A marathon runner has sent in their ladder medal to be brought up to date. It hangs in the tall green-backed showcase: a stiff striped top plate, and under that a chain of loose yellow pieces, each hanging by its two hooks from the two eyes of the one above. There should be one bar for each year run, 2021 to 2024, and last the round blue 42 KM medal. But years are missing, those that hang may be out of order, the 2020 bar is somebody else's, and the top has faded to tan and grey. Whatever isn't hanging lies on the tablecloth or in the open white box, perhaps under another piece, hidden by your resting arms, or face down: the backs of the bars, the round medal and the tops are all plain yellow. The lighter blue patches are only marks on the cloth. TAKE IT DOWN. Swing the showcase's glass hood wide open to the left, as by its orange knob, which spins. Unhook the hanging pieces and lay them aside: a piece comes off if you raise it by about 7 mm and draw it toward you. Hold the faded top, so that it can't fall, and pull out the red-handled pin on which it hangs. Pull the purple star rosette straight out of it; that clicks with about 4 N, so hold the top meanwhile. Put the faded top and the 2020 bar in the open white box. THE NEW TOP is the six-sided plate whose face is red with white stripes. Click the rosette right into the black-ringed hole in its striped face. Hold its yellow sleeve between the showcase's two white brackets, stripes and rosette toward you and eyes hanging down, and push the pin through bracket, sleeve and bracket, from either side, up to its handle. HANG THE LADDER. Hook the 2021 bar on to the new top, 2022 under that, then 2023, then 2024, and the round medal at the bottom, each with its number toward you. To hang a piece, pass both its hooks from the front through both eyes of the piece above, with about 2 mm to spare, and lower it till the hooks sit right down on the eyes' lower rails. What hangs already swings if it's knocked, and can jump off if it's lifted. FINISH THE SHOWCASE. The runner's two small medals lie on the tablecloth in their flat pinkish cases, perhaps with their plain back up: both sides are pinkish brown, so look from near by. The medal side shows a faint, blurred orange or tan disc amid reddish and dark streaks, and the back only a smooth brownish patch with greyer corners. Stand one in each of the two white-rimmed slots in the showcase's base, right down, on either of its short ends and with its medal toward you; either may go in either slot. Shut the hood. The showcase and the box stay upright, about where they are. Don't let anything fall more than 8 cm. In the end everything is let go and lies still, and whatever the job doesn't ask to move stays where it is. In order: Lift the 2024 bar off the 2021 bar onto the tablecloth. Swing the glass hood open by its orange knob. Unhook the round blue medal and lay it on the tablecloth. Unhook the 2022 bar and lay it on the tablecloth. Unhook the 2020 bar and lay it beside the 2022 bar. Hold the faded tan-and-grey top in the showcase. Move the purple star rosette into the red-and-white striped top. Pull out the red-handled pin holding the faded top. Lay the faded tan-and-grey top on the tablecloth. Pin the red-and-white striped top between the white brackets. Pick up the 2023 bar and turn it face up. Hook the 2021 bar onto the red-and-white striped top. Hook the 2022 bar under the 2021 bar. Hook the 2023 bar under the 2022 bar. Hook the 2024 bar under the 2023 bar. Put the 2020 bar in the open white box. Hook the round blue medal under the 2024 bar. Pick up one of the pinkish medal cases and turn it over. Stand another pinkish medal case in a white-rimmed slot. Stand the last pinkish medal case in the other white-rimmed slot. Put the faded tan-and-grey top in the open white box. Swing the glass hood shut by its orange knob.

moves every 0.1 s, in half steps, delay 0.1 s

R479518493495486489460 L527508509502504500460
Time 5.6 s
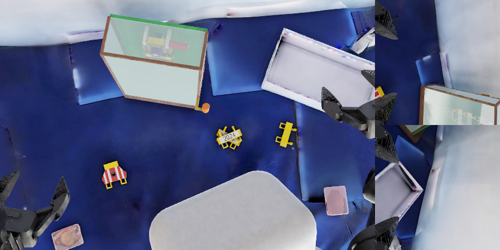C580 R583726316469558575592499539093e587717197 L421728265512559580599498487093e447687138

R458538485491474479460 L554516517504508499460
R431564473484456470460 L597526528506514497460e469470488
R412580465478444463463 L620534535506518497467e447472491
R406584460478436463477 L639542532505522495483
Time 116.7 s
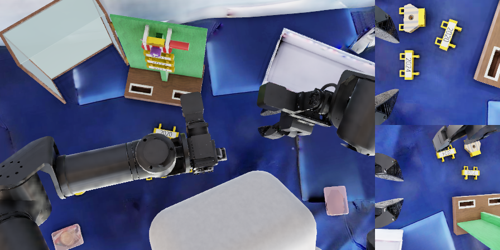C580 R544756295463593508520500598032e631674250 L505773273500600500599500515082e424697248

hold
L500526500500498498500
L500550500
L497558496498500498500
L499550496e503494508
L496536498e504488515
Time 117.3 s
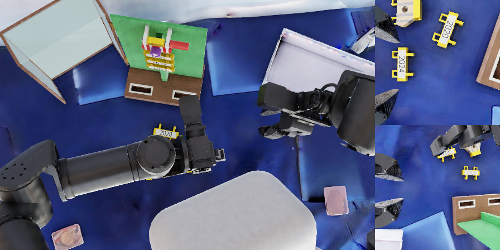C580 R544756295463593508520500598032e631674250 L505782273502600500599498516082e424698247

L496524501
L500512502
hold
hold
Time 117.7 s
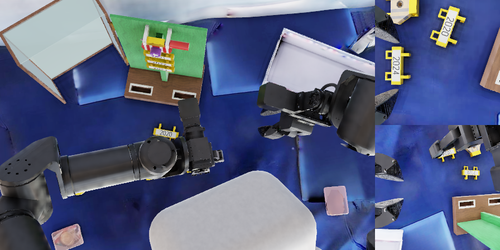C580 R544756295463593508520500598032e631674250 L504786273501600500599499516082e425697249

hold
hold
L500500500500500500475
L500500500500500500475
L500500500500500500479
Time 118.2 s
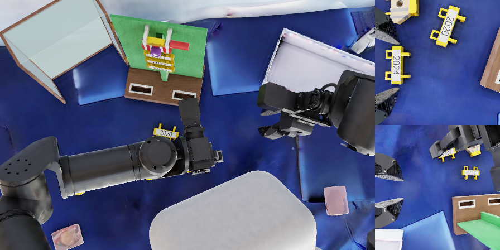C580 R544756295463593508520500598032e631674250 L505786273502600500599498516073e425697249

L500500500500500500490
L500500498500500500490
L500500498500500500490
L500474500
L500448500
L491426525523504497490
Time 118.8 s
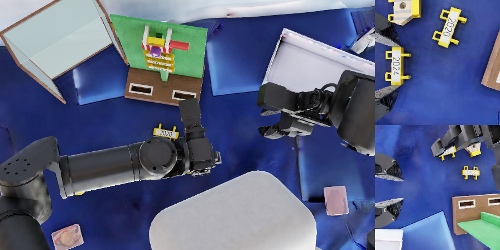C580 R544756295463593508520500598032e631674250 L505783272501600500599499515068e423696249

L478420546541508493490
L467440552554510491490e430466477
L462462562564512490490e430474461
L457474553563514494490
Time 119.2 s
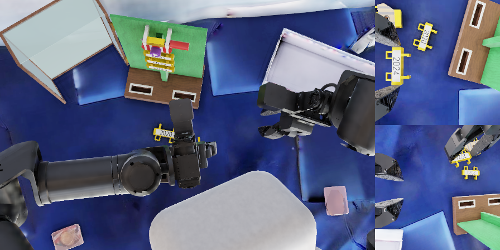C580 R544756295463593508520500598032e631674250 L501769284508594534599489507068e414691245

L457476549561512496490
L457478549563510498490
L455480551563508498490e471518430
L453486551563506500490e484526433
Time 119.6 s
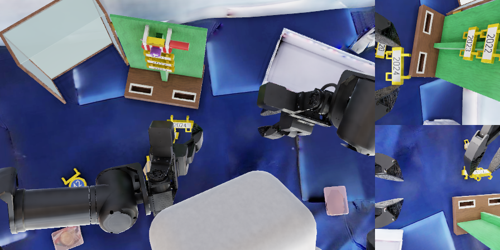C580 R544756295463593508520500598032e631674250 L494761298517565574599486490068e404691235

L447486556562502502490
L450484558564502502490
L454484559564502502490
L470492565548500502490
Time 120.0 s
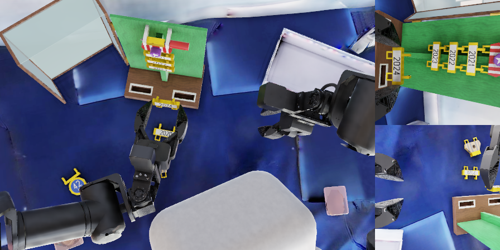C580 R544756295463593508520500598032e631674250 L485755311520521596598493481068e405697226

L481494574536498503490e555546499
L495490570520498501490e544532504
L497502558504496501490
L502496533
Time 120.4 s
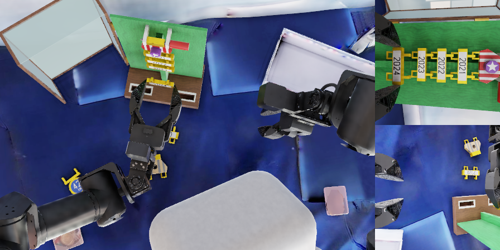C580 R544756295463593508520500598032e631674250 L483754324520501598598498480068e414705226

L500494512
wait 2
L499498506
L499498508
L499498510
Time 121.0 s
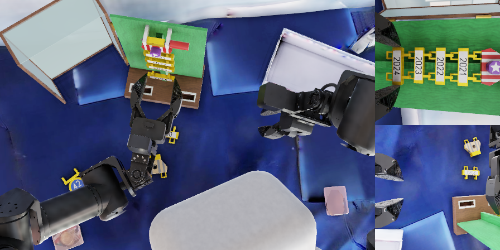C580 R544756295463593508520500598032e631674250 L483754327520501598598498480068e415705228

L499498510502500502490
L499496508
L499496504
hold
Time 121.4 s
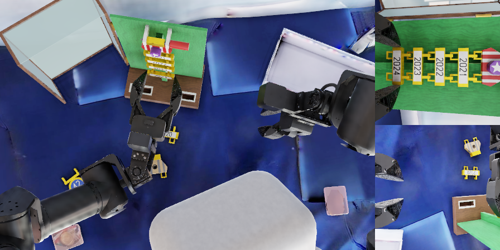C580 R544756295463593508520500598032e631674250 L483754328520501598598499480068e416705228

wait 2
L501498504
L501498508
L501498508
L501500508
L501504506
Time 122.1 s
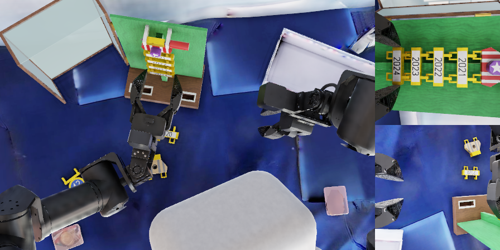C580 R544756295463593508520500598032e631674250 L483753329520501598598499480068e416705229

L500506502
L498508500
L500508498
L500506498
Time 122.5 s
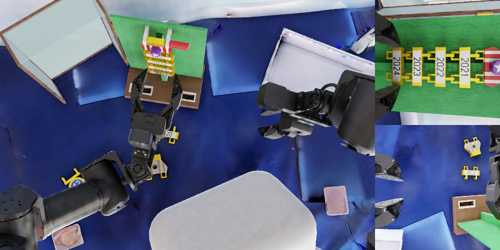C580 R544756295463593508520500598032e631674250 L483754330520501598598500480068e417706229

hold
hold
hold
hold
L500500500500500500516
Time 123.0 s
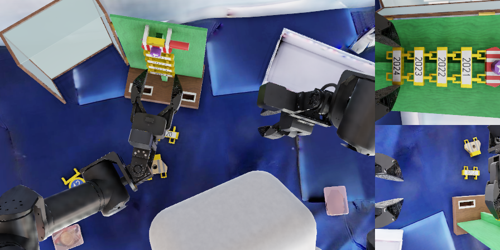C580 R544756295463593508520500598032e631674250 L483755330520501598598500480068e418706229

L500500500500498500516
L500500500500498500513
L500500500500500500506
hold
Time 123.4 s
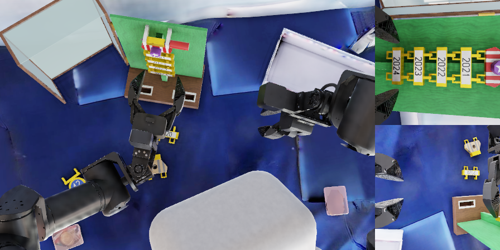C580 R544756295463593508520500598032e631674250 L483755330520500598598499480082e418706229

hold
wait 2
R476506497 L493500475
R450512496 L488500448
R414520491 L470512416479502493500
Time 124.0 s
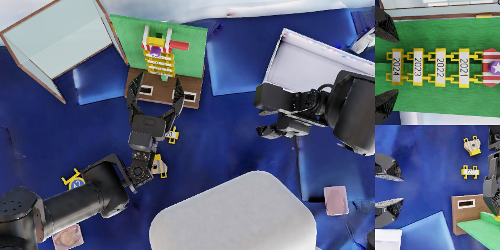C580 R541757295463593508521500598032e628677252 L482754327519500598598500481082e415704227

R394526493 L453518397460504485500
R378528489 L434516401444504481500
R378528491 L430518413432502477500e394396428
R380530491 L427508422433496475500e410388430
